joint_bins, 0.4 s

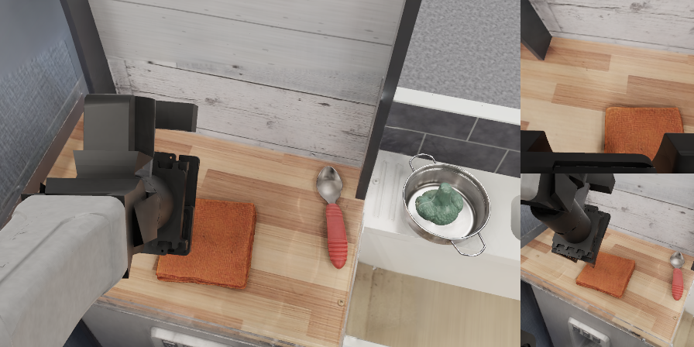R joints 13 71 30 -14 3 4, 261 57 30, 58 9 -81, 14 -99 -1, 39. Camera -12 -128 603, 55 14 -82, 25 -97 0

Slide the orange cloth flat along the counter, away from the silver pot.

128 129 128 128 128 128 134
